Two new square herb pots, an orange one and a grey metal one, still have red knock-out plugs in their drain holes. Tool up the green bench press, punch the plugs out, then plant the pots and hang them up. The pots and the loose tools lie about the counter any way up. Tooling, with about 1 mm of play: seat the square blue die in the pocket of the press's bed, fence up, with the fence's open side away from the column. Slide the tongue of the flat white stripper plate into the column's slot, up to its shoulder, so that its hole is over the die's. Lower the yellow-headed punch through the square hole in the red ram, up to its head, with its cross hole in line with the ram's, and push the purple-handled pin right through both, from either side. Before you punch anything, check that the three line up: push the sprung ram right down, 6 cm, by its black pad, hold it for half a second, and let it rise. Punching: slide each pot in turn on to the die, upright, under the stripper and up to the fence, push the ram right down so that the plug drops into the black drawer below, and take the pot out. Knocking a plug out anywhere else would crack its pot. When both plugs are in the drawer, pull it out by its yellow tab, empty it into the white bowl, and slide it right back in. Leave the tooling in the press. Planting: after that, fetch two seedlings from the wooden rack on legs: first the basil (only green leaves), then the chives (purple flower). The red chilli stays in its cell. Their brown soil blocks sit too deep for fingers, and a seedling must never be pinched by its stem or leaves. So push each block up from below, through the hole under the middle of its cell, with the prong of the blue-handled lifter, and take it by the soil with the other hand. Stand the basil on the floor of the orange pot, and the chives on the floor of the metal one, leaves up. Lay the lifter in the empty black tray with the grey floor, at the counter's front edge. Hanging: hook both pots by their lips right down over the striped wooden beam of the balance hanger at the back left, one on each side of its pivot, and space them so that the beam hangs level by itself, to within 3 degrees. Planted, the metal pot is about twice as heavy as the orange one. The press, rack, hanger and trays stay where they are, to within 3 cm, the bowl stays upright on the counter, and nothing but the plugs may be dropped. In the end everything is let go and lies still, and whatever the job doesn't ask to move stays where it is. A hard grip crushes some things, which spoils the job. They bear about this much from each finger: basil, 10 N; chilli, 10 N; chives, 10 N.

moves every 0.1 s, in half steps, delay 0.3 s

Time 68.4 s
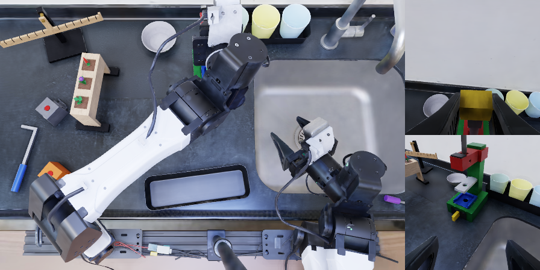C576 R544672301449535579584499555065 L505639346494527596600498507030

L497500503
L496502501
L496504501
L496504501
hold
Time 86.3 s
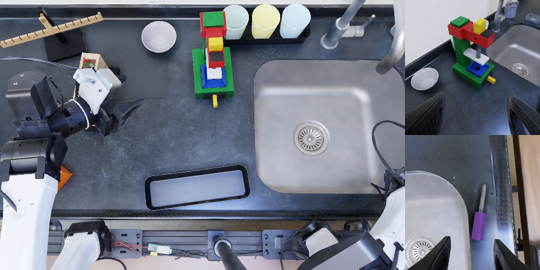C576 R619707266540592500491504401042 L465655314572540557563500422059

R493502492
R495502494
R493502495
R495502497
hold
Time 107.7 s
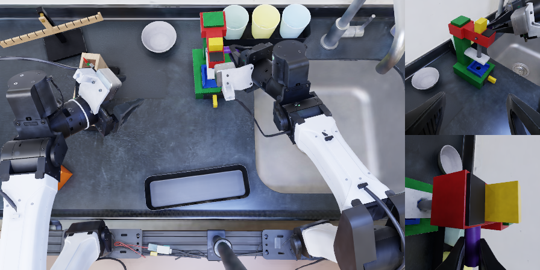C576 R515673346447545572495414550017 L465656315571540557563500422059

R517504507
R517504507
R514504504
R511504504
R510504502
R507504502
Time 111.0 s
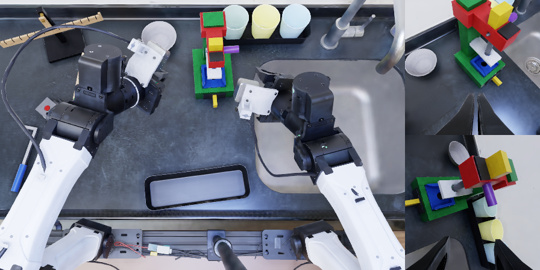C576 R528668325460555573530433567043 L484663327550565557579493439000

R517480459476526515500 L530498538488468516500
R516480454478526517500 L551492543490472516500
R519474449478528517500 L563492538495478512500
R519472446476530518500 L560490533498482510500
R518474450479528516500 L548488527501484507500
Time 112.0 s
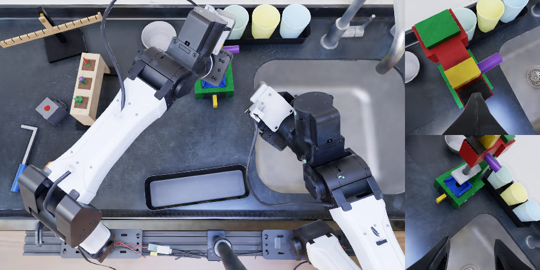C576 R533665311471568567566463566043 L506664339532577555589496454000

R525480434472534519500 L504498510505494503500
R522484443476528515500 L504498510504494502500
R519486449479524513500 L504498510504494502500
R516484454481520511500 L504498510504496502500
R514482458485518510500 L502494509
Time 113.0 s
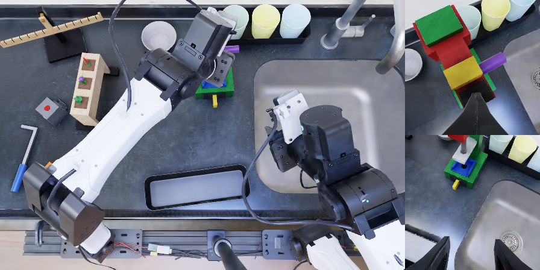C576 R537661298475578558588494546043 L506666339528578557590499457000

R510480472494508505500 L501496502
R507484475
R507484478
R506484479
R507482481
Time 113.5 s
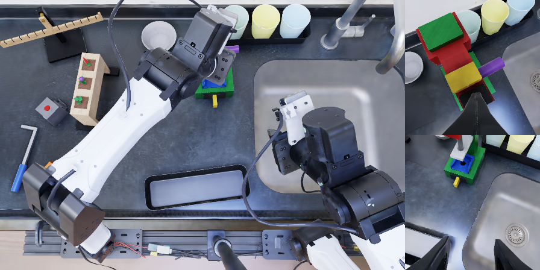C576 R538660296476579556592500540043 L506664340528576558590499457000

R506486482
R502494487
R502502493
R499504498
hold
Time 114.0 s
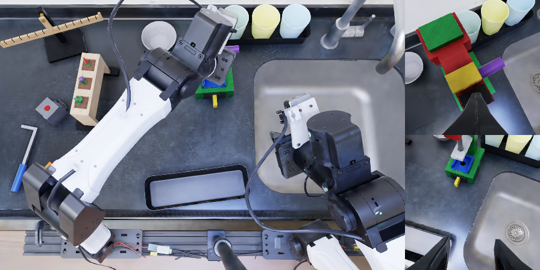C576 R539658293476579556592500539043 L506664340528576558590499457000

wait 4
L504498505503500497500
L507496508507500496500
L505500506509500495500
L503506500507500496500
L498520494
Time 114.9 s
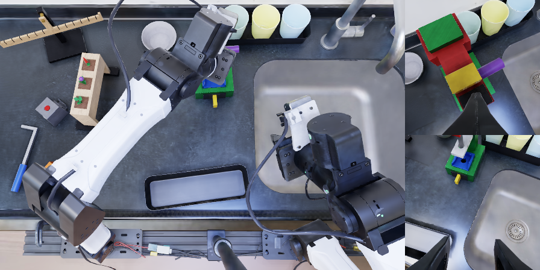C576 R539658293476580555592500539043 L507664340529576559590499457000

L495520491
L495522491
L495526488
L491548487497500503500
L490566485492500507500
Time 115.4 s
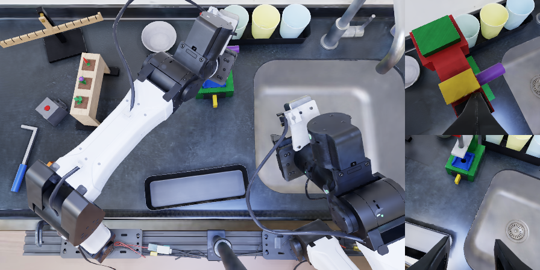C576 R539658293476580555592500539043 L508667342531573561590498457000

L490568485489500509500
L488578484486500512500
L487582482485500513500
L487586482483500514500
L487588482483500514500
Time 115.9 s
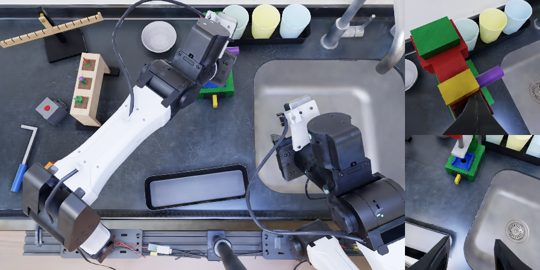C576 R539658293476580555592500539043 L508668342532570563590497457000

L486590481481500514500
L484592479481500514500
L484592479481500514500
L484594479479500516500
L485596476479500516500
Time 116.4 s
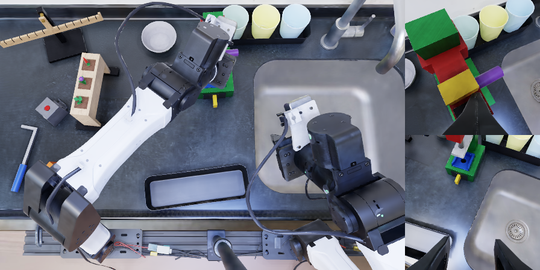C576 R539658293476580555592500539043 L508671342532570563590497457000

L485596476478500517500
L483594478478500517500
L483590478478500517500
L482590476478500517500
L483590475478500517500
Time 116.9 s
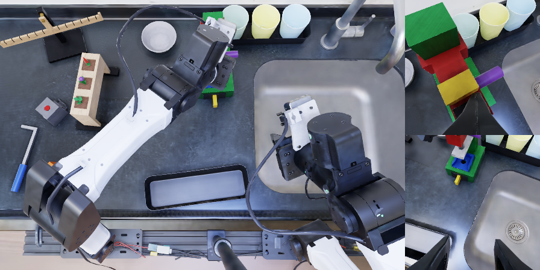C576 R539658293476579556592500539043 L508672342532570563590497457000

L485590476479500516500
L485584476479500516500
L483570478481500514500
L483556478482500513500
L482550476485500513500
L484544479486500512500
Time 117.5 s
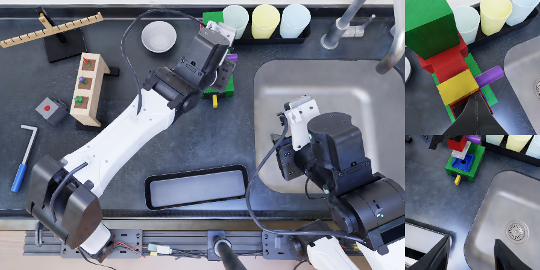C576 R539658293476579556592500539043 L508677342532572562590497457000

L484538479486500512500
L486532481488500510500
L486526481488500510500
L486524481489500509500
L487520482489500509500
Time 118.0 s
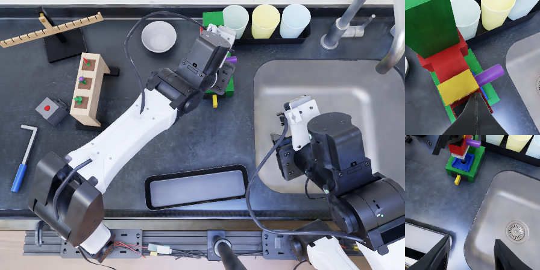C576 R539658293476579556592500539043 L508680342531573561590498457000

L490516485492500507500
L491512489494500505500
L491512489494500505500
L492512488494500505500
L492512488494500505500
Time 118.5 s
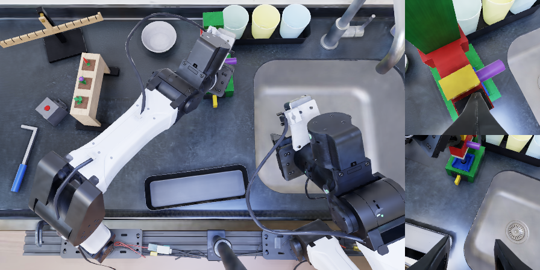C576 R539658293476579556592500539043 L508682341529575559590498457000

L492512488494500505500
L492512488494500505500
L491512489494500505500
L492512488494500505500
L492512488494500505500
L491512489494500505500
L491512489494500505500
L492512488494500505500
L492512488494500505500
L491512489494500505500
L491512489494500505500
L491488487494500505500
L491464484495500504500
L488442484
L491418487503500500500
L495402494507500496500
L500388500510500494500
L503374503513500491500
L510354515521500484500
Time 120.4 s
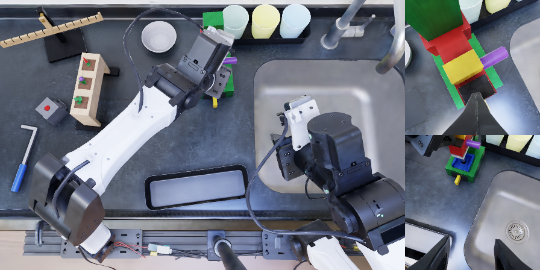C576 R539658293476579556592500539043 L505680338525580554590500457000

L521358530528500478514
L508374512526506478510
L492392488521514479507
L496392493524514476500
L487386482527514474514
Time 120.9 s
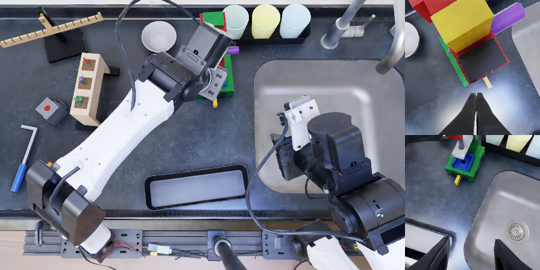C576 R539658293476579556592500539043 L501675332519587545590503456007

L480382480530514471514
L471386470529514472508
L468390467526516472516
L470394468526516472516
L470402468525516473508
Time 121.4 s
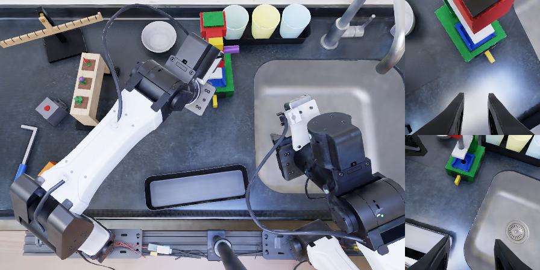C576 R539658293476579556592500539043 L494676322518592536587502450024

L487406485527514474500
L487408485529514475515
L481412482529514475515
L468416472527514476508
L484414490530512477500
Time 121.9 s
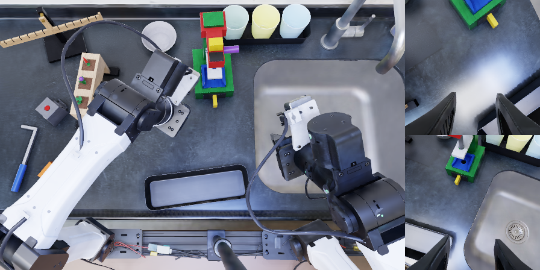C576 R539658293476579556592500539043 L483674309519594528584499445042

L477418501530510479515
L465428509528508481515
L454432511528506484509
L446428520529502488511
L445428534531502489511
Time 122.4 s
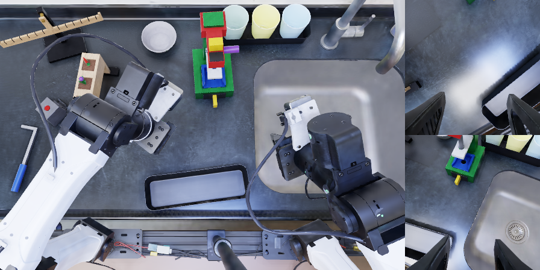C576 R539658293476579556592500539043 L474674300519596522582497442064

L439430545532500494506
L435432551533498495500
L435434554534500497500
L432436559534500500500
L457438561536502498500
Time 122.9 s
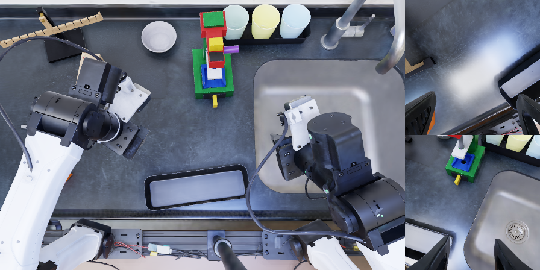C576 R539658293476579556592500539043 L457675297513598515585497447079

L455440561535502501500
L443442560535500507500
L422444563535496512500
L433444561537498513500
L429448562536500514500
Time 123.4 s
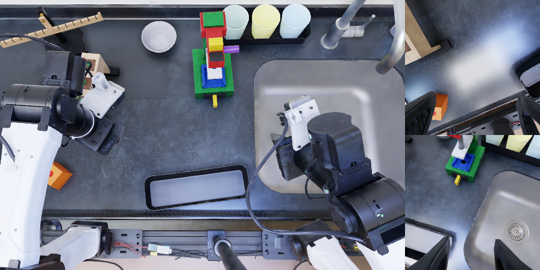C576 R539658293476579556592500539043 L444676297509599509587497452079

L419448562534500518500
L402452567533498519500
L424450566534500518500
L430456574535506520500
L429464589537510521500
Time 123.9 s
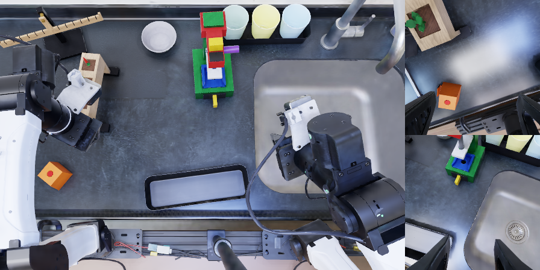C576 R539658293476579556592500539043 L431677299504600505590498457079

L413472602538510523500
L419466599541508523500
L423474607541514523500
L424482611537520521500
L417498615531522521500
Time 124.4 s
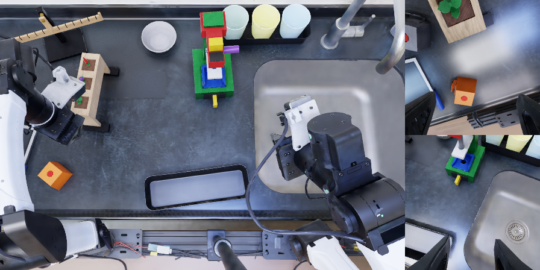C576 R539658293476579556592500539043 L420682301501600497590498456079

L427488605534516521500
L427488605534518521500
L423490609532518522500
L412504616527520522500
L423496604530516522500
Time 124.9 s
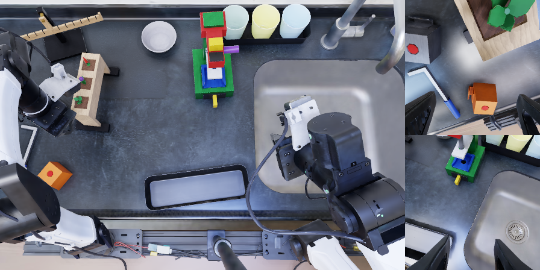C576 R539658293476579556592500539043 L413691307500599489586494448079

L429496598530514519500
L434490595534510518500
L434492597533508516500
L437496592531506518500
L443488590534506518500
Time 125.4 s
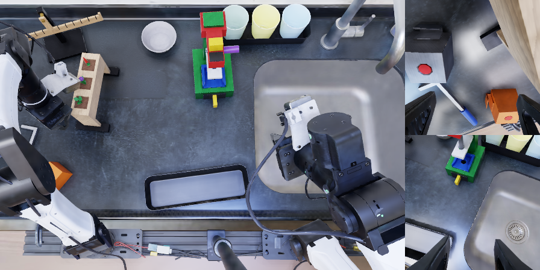C576 R539658293476579556592500539043 L406700312498598481580490441079

L449484581534504518500
L452492573533502516500
L454496572533500516500
L456502568530498516500
L454508566530498516500
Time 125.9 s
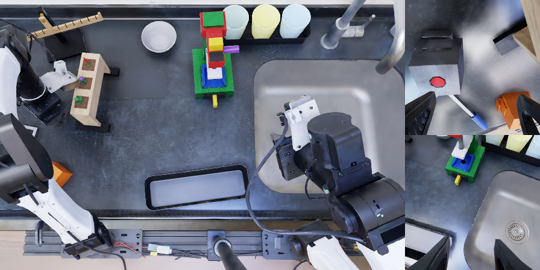C576 R539658293476579556592500539043 L403704315499598478578487439079

L456512565529498515500
L456516565527498516500
L456514562527498516500
L454514563529498518500
L454514563529498518500
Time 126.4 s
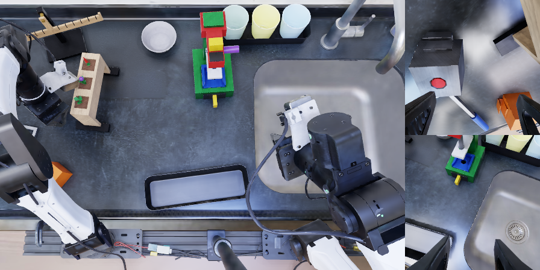C576 R539658293476579556592500539043 L403704315500598479577487438079

L454512563527498519500
L454512563527498519500
L454512563526498520500
L454512563526498520500
L454512563526498520500
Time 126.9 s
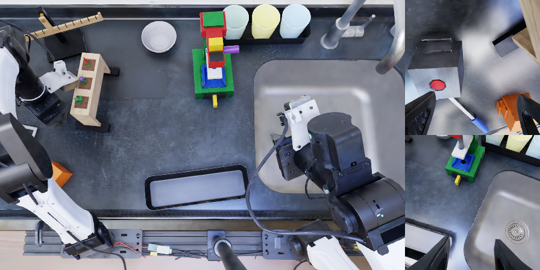C576 R539658293476579556592500539043 L404704315501598479577486438079

L454512563526498520500
L454512563527498519500
L454512563527498519500
L454512563526498520500
L454512563526498520500
L500500500500500500500
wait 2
L494500502
L494500502
L494500502
L493500504
L493500504
L493500504
L493500504
L493500504
L493500504
L493500504
L493500504
L493500504
L493500504
L493500504
L493500504
L493500504
L493500504
L490492501
L486482496498502501500
L480480501500504506500
L471476509502504509500
L461482534513506515500
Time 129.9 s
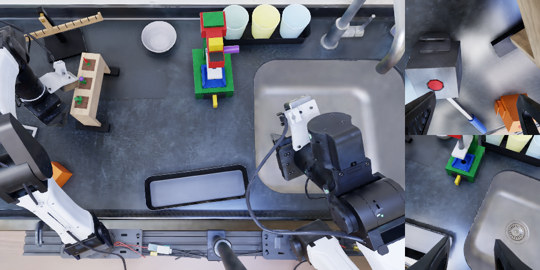C576 R539658293476579556592500539043 L404704314502598478578485439079

L453488549521504519500
L445490561527504522500
L443492568529504525500
L438492575534502526500
L436492579535500528500
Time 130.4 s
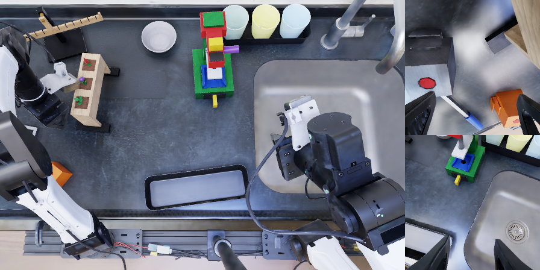C576 R539658293476579556592500539043 L405704313504597475577481440079

L433492582536500529500
L436496582536498529500
L435502583539498530500
L439506582539498530500
L442510577538498528500
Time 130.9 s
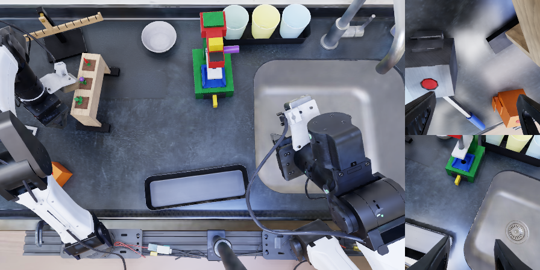C576 R539658293476579556592500539043 L404704313504597475576481438079

L444512575536496529500
L445512574535496528500
L445510574534496526500
L444510573534496526500
L444510573534496526500
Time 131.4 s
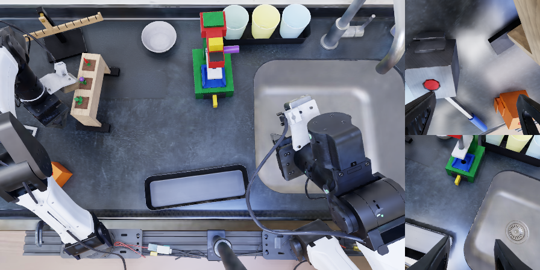C576 R539658293476579556592500539043 L404704314503597477576483437079

L445510574534496526500
L445510574532496528500
L444510573532496528500
L444510573532496528500
L444510573532496528500
L444510573532496528500
L444510573532496528500
L444510573532494528500
L444510573532494528500
L500500500500500500500
hold
L497500503
L494500505
L494500505
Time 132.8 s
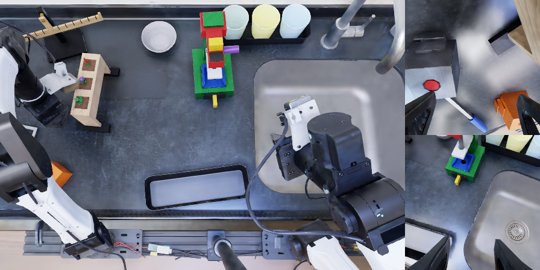C576 R539658293476579556592500539043 L404704314503597477576483437079

L494500505
L494500505
L494500505
L494500505
L494500505
L494500505
L494500505
L494500505
L494500505
L494500505
L494500505
L494500505
L494500505
L494500505
L494500505
L493490501
L495478497498502501500
L495472497
L490466504503502503500
L483464514508502506500
L480464526514504507500
L478464535519504510500
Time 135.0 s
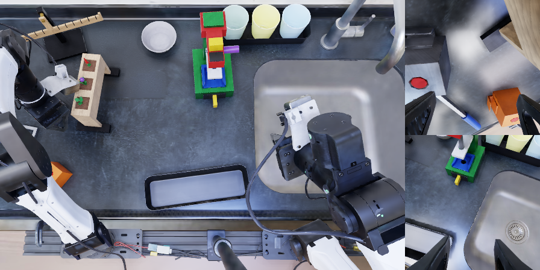C576 R539658293476579556592500539043 L406704311506596472576478440079

L474462544523504512500
L473464548526502512500
L472466551526502512500
L472468551526502512500
L472470551528502510500
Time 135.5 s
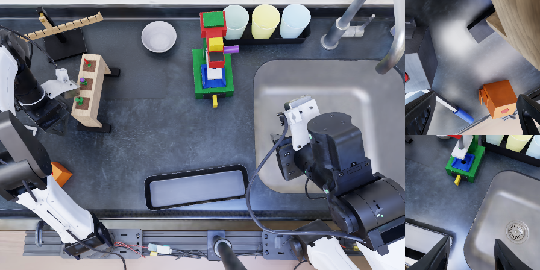C576 R539658293476579556592500539043 L406702308508594466576472441079

L472470551529502512500
L474468552529502512500
L478472548526504512500
L480478538522502510500
L488486526518502508500
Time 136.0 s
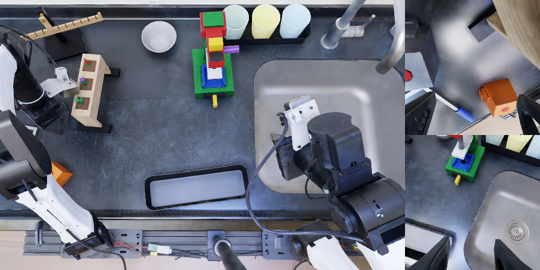C576 R539658293476579556592500539043 L406702309507594467576473441079

L492488518514500507500
L495486512511500504500
L497490505507500502500
L500496500
hold
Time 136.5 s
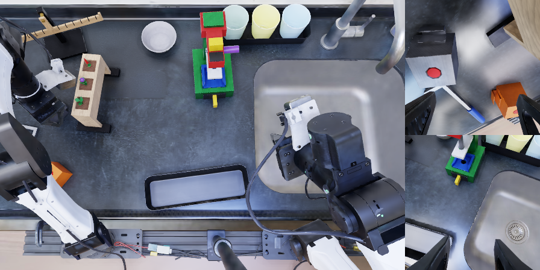C576 R539658293476579556592500539043 L404699314503597475576482438079

hold
L502502496
L502502496
L502502496
L502502496
L502502496
L502502496
L502502496
L489502509504498505500
L480502523509498511500
L478502524509498511500
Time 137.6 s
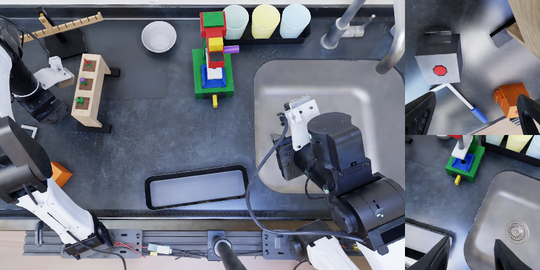C576 R539658293476579556592500539043 L403698315502597478576484437079

L477502528513496512500
L477500531513494512500
L480500526512494511500
L481498524509494511500
L481498524509494511500
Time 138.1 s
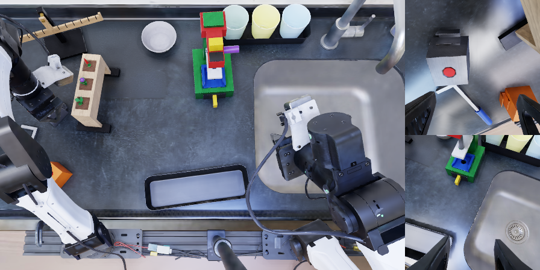C576 R539658293476579556592500539043 L401699317499598482576490436079

L481496521509494511500
L481498524511494509500
L481498527512494511500
L483498526511494509500
L483498523511494509500
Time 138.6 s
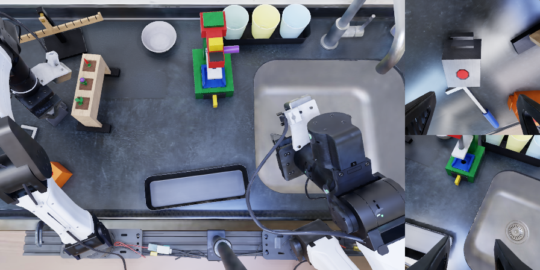C576 R539658293476579556592500539043 L399699320495599486577495436079

L484498519509494508500
L488498516508494506500
L489498512505494506500
L491498508504496505500
L492498507504496505500
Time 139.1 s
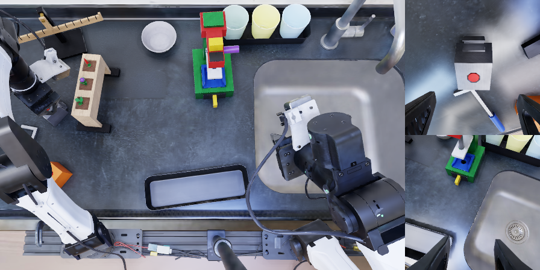C576 R539658293476579556592500539043 L398699322493599490577499436079

L492498507504494505500
L494498505503496503500
L495498504
hold
hold
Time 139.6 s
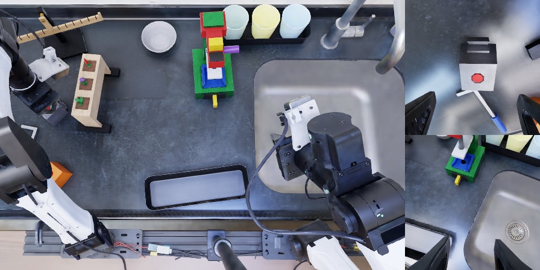C576 R539658293476579556592500539043 L397699323492599491577501437079

hold
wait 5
L500514503
L500526503
L498532501
L502538496
